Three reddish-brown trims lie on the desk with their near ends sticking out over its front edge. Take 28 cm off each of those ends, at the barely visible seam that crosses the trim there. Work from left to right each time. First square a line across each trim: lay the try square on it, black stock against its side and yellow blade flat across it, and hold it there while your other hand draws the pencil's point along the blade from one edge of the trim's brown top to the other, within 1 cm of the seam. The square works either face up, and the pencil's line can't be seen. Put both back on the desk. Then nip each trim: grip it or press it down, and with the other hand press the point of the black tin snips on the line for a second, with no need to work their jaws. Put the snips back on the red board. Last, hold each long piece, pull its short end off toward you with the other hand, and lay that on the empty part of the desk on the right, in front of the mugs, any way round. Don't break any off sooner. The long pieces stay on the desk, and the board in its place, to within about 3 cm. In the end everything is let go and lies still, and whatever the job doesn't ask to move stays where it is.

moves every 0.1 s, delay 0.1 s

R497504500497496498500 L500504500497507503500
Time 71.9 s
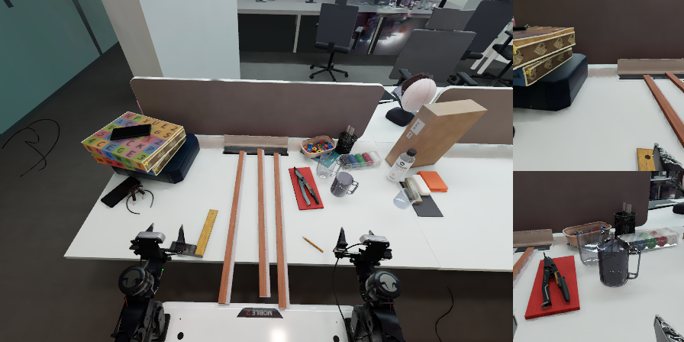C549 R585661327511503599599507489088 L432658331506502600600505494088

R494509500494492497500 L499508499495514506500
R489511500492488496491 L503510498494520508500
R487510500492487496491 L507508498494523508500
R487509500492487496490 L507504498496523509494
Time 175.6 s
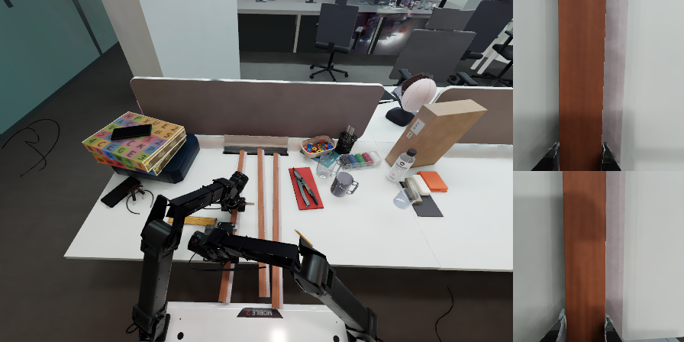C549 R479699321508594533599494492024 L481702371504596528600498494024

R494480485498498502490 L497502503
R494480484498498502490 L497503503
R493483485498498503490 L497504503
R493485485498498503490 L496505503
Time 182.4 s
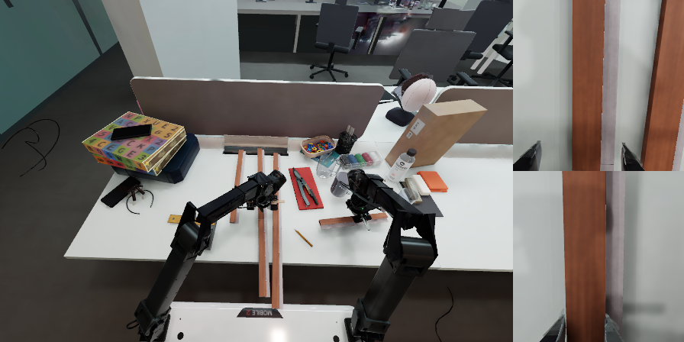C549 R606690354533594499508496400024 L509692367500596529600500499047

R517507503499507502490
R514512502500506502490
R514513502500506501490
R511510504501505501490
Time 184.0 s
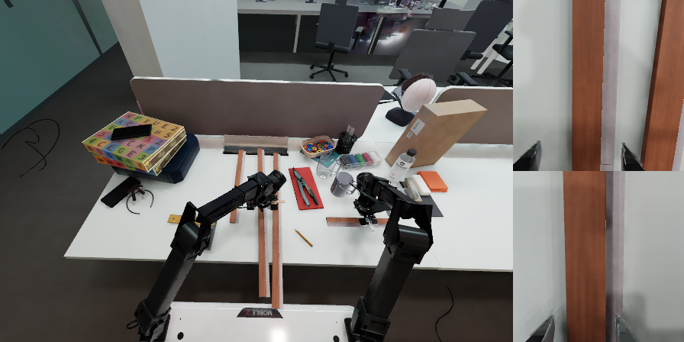C549 R616700356533594495496496400038 L509692367500596529600500499047

hold
hold
hold
hold
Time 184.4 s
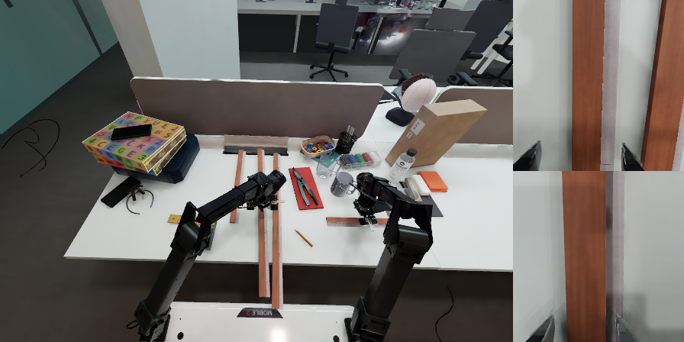C549 R616700356532595495496496400038 L509692367500596529600500499047

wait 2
R500490499
R500478500
R493470497502492499500
R486468494504484498500
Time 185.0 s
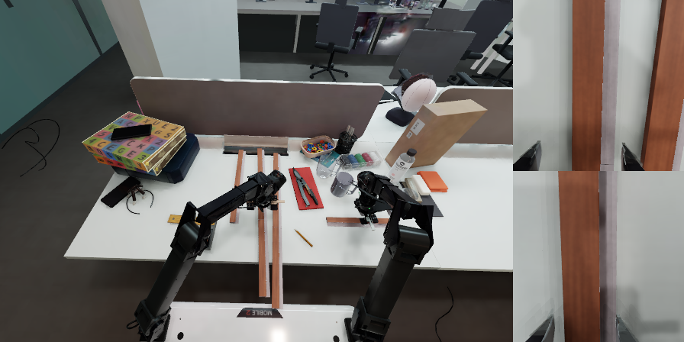C549 R615697355532595494496495400038 L509692367500596529600500499047

R474479491503481497500
R467489493503482497500
R469494494503485497500
R471494495503486497500
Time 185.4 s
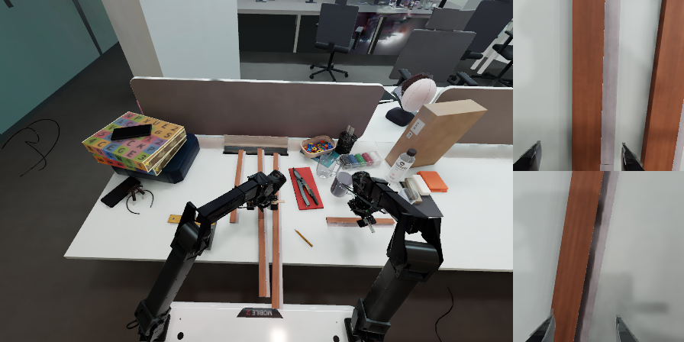C549 R605690351533594503517498401038 L509692367500596529600500499047

R469495495504486496500
R468495494503486497500
R467495494504486497500
R467495494504486496500
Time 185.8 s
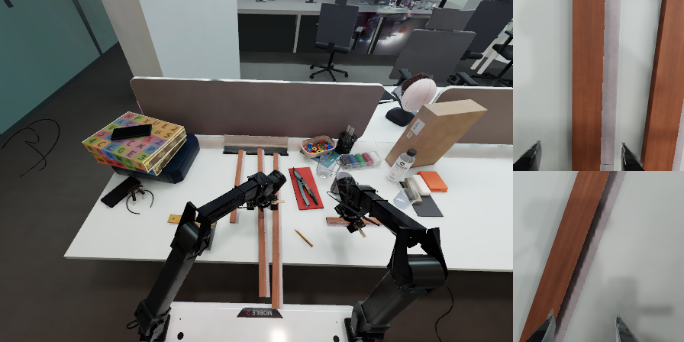C549 R592690347533594512534500406038 L509692367500596529600500499047

R467496494504486496500
R468496495504486497500
R467496494504486497500
R468495494504487497500
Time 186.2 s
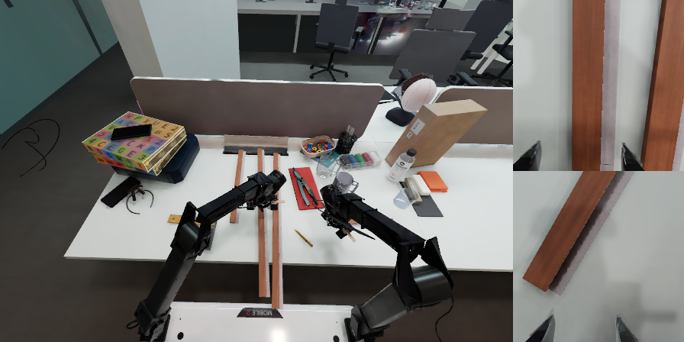C549 R579689343533592520551501414038 L509692367500596529600500499047

R468496494504487497500
R467496494504487497500
R469497494504487497500
R468497494505487497500
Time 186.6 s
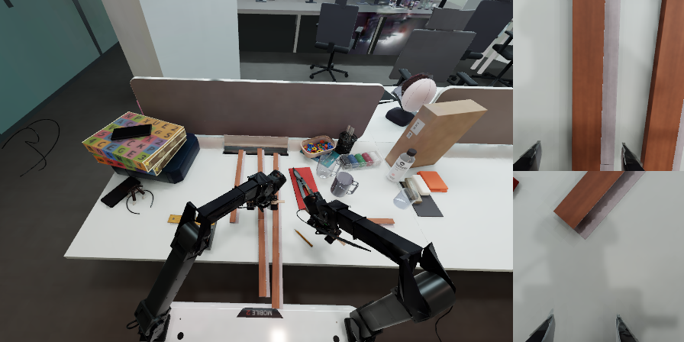C549 R566689339530591528566502425038 L509692367500596529600500499047

R467497494505487497500
R469496495504488498500
R469496495504487498500
R467497494505486497500
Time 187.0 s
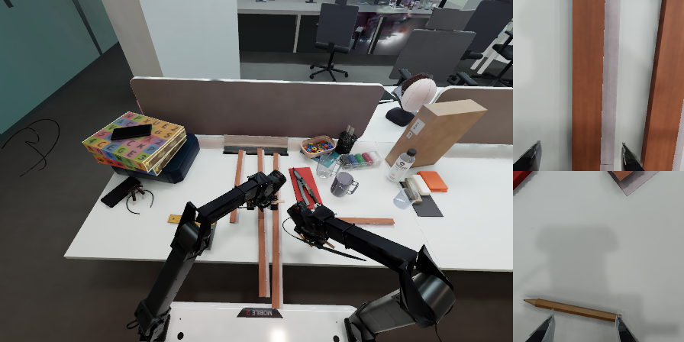C549 R554689336527590536578502437038 L509692367500596529600500499047

R469498494504487498500
R470499494504487498500
R467499494504486497500
R469498495504487497500
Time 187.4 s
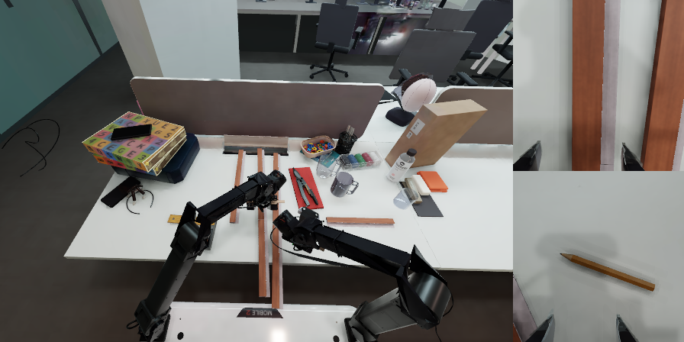C549 R542689332521588542588502452038 L509692367500596529600500499047

R469498495504487498500
R466497495505486498500
R468497495504487498500
R468497496505486498500
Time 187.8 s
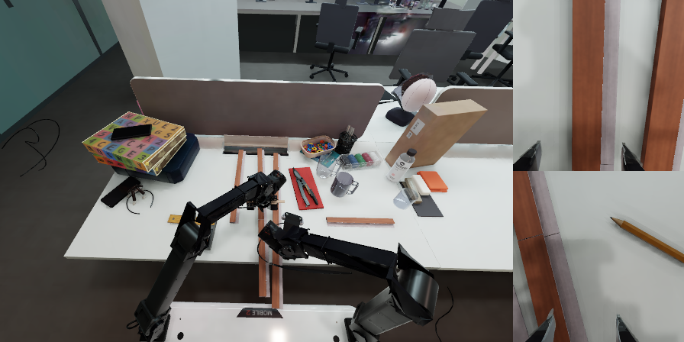C549 R530690328516587548595501468038 L509692367500596529600500499047

R469497496505487498500
R468497495504487499500
R480496499503492499500
R484497500503493499500
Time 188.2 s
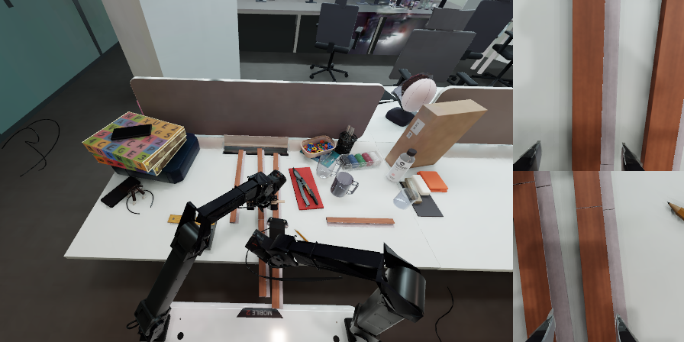C549 R520690325509585552599499483038 L509692367500596529600500499047

R485497500504494499500
R483497499504493500500
R485496501503494500500
R488496501503496500500
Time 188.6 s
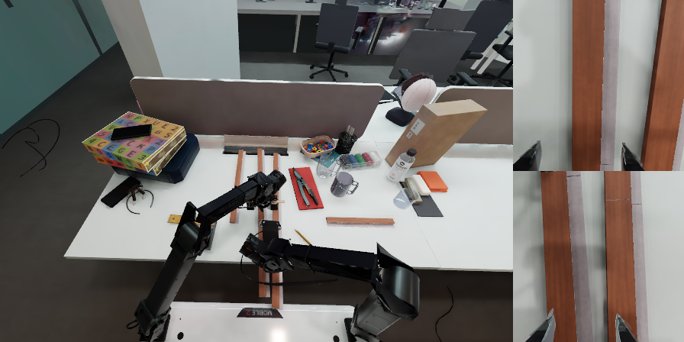C549 R515690323506584553600498491038 L509692367500596529600500499047

R489497501503496500500
R490497501503496500500
R489496502503496500500
R489496501503496500500
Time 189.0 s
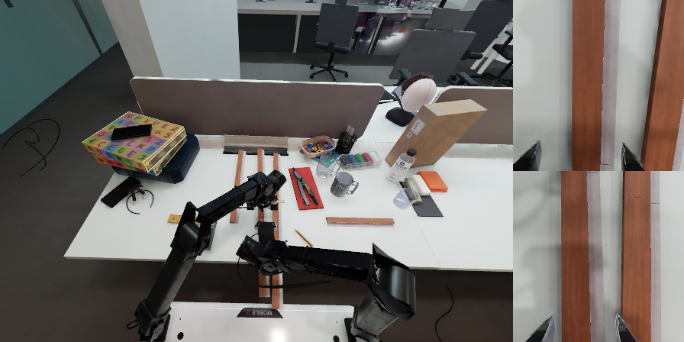C549 R512691322504584554600498496038 L509692367500596529600500499047

R492496502503498500500
R495496503
R497496503
R498496503
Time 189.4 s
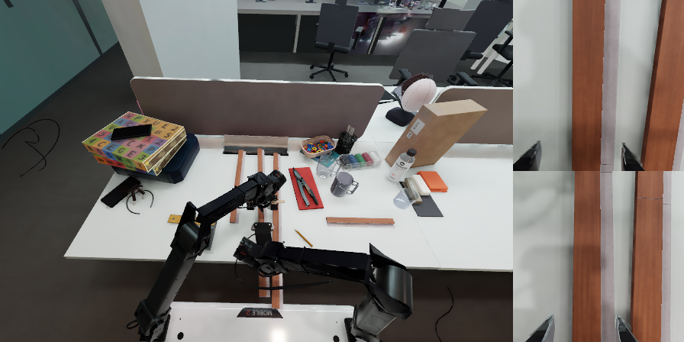C549 R510691322503584555600498498038 L509692367500596529600500499047

R498497503
R498497503
R498497502
R499498501
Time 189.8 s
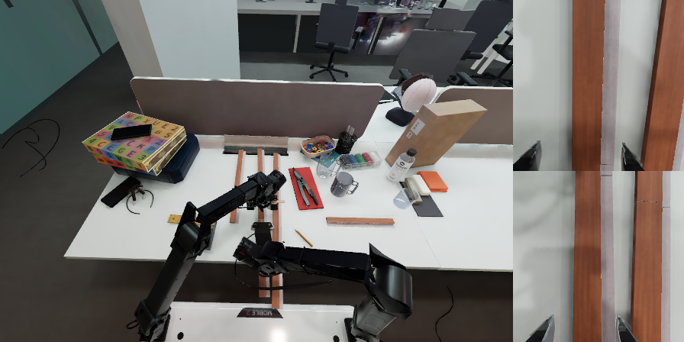C549 R510690322503583556600498498038 L509692367500596529600500499047

hold
hold
hold
hold
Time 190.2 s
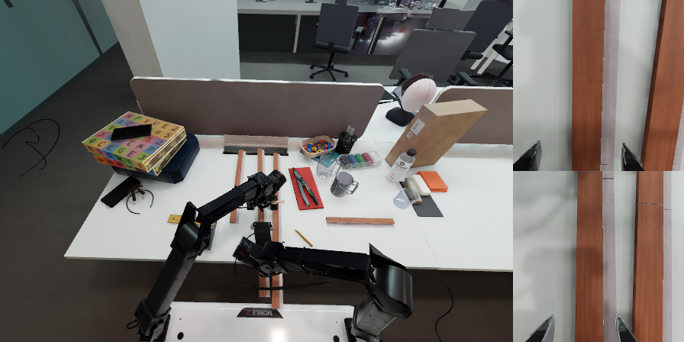C549 R510690323503583556600498498038 L509692367500596529600500499047

R500508500 L500508500
R500515500500499499500 L500515500
R500518500 L501517500
R500515501 L501514501
R500511501 L501511501
